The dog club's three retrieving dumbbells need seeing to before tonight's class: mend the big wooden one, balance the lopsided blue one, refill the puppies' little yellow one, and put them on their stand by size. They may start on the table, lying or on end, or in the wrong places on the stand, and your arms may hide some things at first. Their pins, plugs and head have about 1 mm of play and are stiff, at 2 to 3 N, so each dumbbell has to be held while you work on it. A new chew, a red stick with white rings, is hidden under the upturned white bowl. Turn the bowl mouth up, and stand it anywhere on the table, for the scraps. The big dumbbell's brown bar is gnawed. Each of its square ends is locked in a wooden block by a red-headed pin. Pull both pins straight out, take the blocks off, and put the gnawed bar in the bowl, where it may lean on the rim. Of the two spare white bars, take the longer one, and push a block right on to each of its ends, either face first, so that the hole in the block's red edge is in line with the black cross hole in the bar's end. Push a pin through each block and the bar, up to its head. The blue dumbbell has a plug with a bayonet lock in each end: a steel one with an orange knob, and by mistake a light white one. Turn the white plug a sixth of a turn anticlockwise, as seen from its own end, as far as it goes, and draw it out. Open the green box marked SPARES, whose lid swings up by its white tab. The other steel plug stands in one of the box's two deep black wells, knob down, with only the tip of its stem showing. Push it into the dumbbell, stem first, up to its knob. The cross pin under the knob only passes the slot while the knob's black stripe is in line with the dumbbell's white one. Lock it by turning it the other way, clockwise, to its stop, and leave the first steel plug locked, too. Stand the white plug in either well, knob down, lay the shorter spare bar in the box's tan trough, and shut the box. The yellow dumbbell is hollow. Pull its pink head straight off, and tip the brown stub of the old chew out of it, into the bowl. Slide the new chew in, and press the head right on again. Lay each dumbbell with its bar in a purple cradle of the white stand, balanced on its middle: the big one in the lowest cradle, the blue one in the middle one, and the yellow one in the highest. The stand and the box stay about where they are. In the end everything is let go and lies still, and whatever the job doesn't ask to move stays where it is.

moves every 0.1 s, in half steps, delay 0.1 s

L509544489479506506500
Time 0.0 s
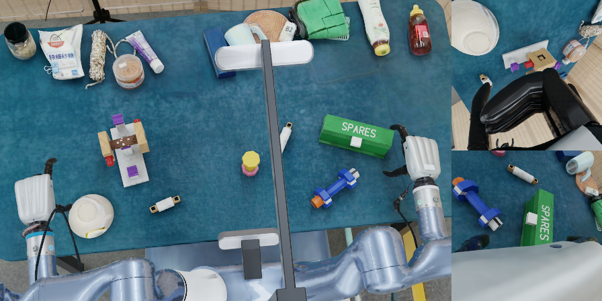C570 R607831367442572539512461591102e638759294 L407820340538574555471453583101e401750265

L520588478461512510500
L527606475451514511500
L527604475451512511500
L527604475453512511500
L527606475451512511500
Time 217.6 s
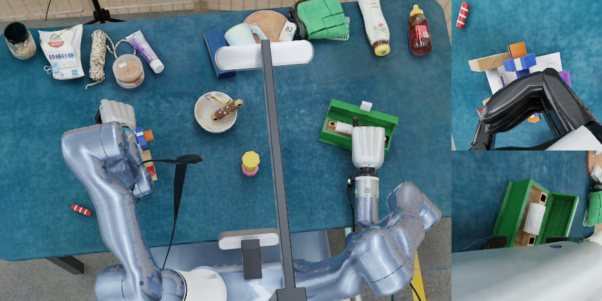C570 R591851386487577563494436577051e607794319 L433835379486599492491507599033e450729331

hold
hold
hold
hold
R497500488498502498500
R497498476
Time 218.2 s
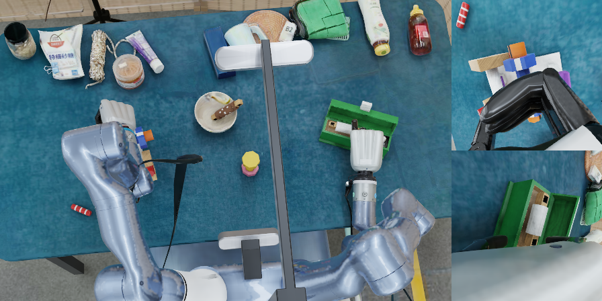C570 R591851385488576564494435576051e606796317 L433835379486599492491507599033e450729331

R506494479492508485500
R522490486485516472500
R537476510478526461500e517464530
R554470526473534451500e510458537
R557466532471538453500
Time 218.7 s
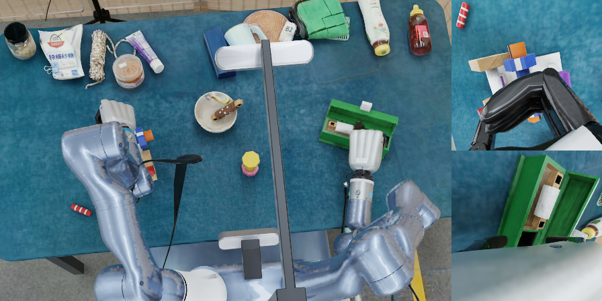C570 R599847383524583550491451587051e606791322 L433835379486599492491507599033e450729331

R555466528469540452500
R554464526466544458500
R554464524466548462500
R548464519465550472500e462472538
R542464517466552478500e456474536
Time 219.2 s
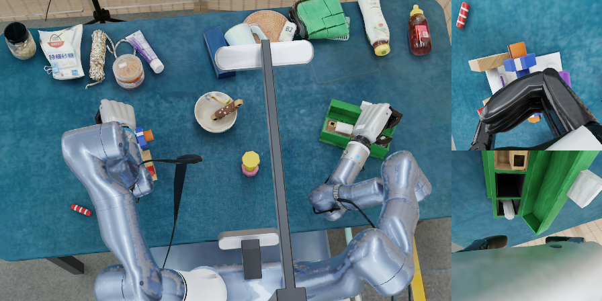C570 R614839388568573502516482597051e599782334 L433835379486599492491507599033e450729331

R531468515467550492500
R519474514465548504500
R502482518468542521500
R490490523472536533500
R466498533481524548500
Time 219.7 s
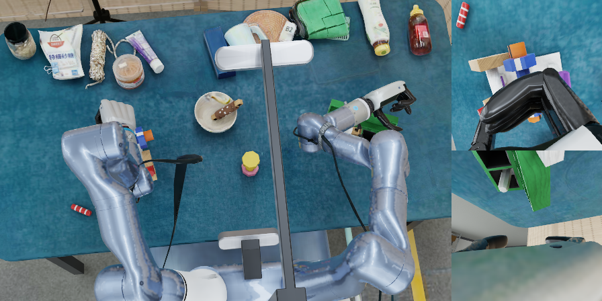C570 R618834391555569453552516584051e591773341 L433835379486599492491507599033e450729331

R451506541488514559500
R436510554497500566500
R427514561505490569500
R434512555510486559500
R445510546513486548500
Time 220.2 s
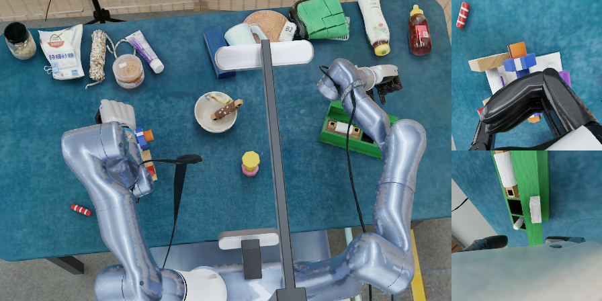C570 R602838403512585449533545583051e594765343 L433835379486599492491507599033e450729331

R471504525507492525500
R493500509503498508500
hold
hold
hold
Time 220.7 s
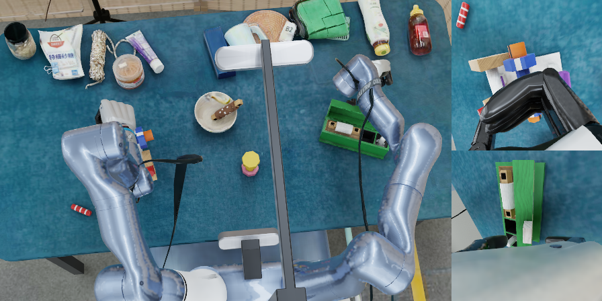C570 R599839406504588453525545586051e600765341 L433835379486599492491507599033e450729331

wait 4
R499512494
R497526490
R496528483506500501500
R494522479512500501500
R497506476522502504500
R497492476529506507500
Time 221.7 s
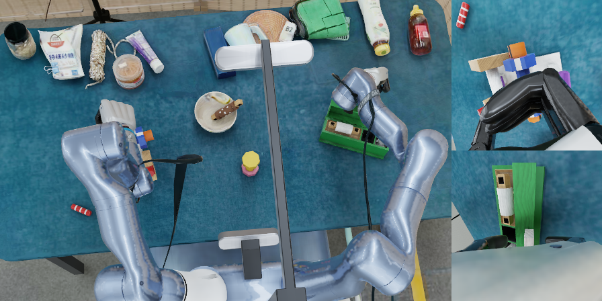C570 R597843403499593462526537589051e606768337 L433835379486599492491507599033e450729331

R499490472533504508500
R497496472533502508500
R495500469533500508500
R493504469533500510500
R491510467531500509500
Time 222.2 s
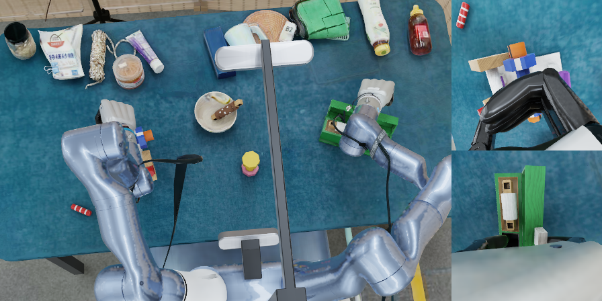C570 R596841397490599494528508596051e618775323 L433835379486599492491507599033e450729331

R491512469531500509500
R489514471533498510500
R491516473533496510500
R491518473533494512500
R491520473531494511500
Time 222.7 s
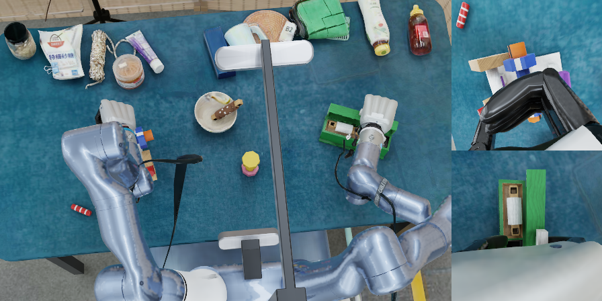C570 R595842392479594526528480594051e623787306 L433835379486599492491507599033e450729331

R495524475531494509500
R494524477531494507500
R496528479532492505500
R496530485532490505500
R501524488516494500500
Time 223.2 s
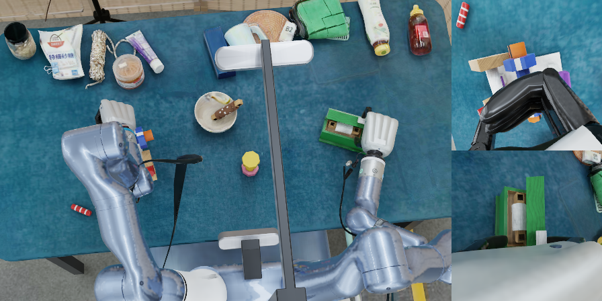C570 R593846388468579552526454585051e621796291 L433835379486599492491507599033e450729331

R501518490514494499500
R497512494522494504500
R499520490520494500500
R497518490520492502500
R495516491522492502500
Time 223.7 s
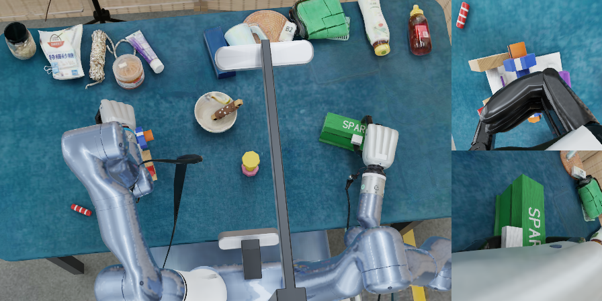C570 R593849386462568563524441577051e616800290 L433835379486599492491507599034e450729331

R495514491518492500500
R492510495508496499500
R496504500
R494500501
R496500500
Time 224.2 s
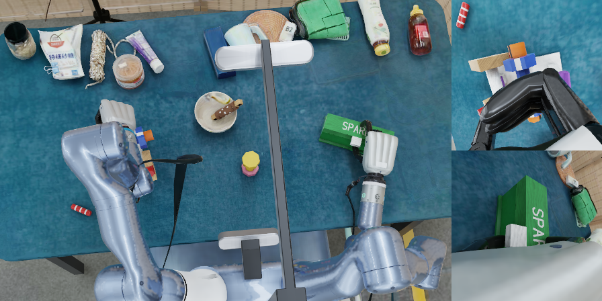C570 R593851385460563567522436573051e611804290 L433835379486599492491507599034e449729331

R496500500
hold
hold
hold
R496500500
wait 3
R490500477 L484500478500508496492
R485500454 L468500456503514492492
R491502467 L443502430503518492500
R497502490 L438500419503526490500
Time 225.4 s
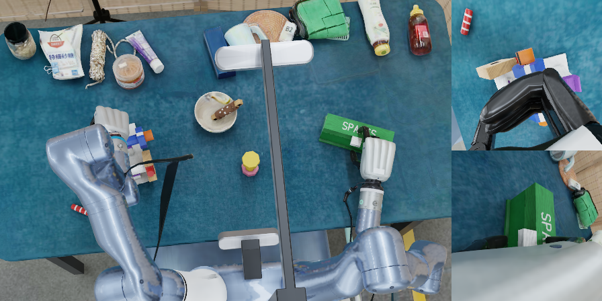C570 R591851380460563567521436573051e612804288 L429835371491599495500505600032e439731327

L435514413501526490500
L439526415501526490500
L444554420501524492500
L446572424501522492500
L454586421499522490500
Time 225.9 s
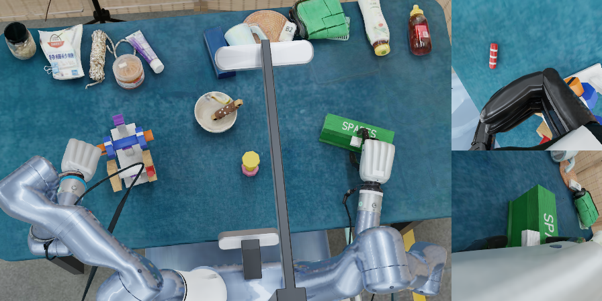C570 R591851380460562567522436573051e612804288 L413845351499600498522502597032e417742313

L454586423501522492500
Re503496512 L463576434501520492500
Re502496514 L472562445501516494500
L485532470500508498500
L497512488
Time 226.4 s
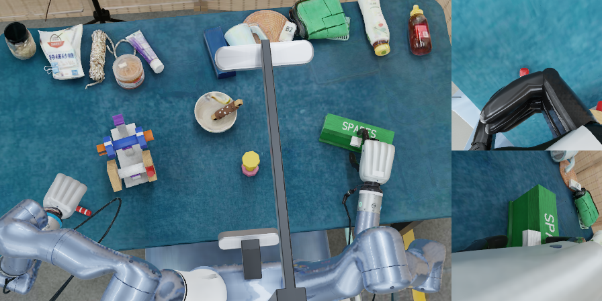C570 R591851379460562567522436573051e612804289 L404861337504600498536500593032e409762303

hold
hold
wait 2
L498510502
L496518502
L494520499
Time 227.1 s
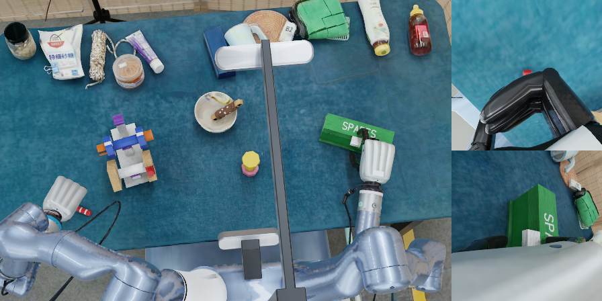C570 R591851380460562567522436573051e612804289 L404863338505600499537500593032e409764302

L494516499
L496514500
L496514500
L494514499
L494514499
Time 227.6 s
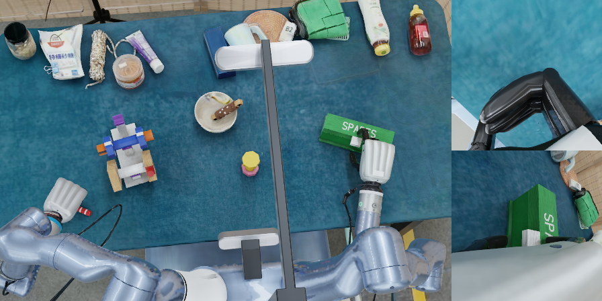C570 R591851380460562567522436573050e612804289 L403867338505600499537500593032e409768300

L496510500
L498504500
hold
hold
hold
L498500500500500500471
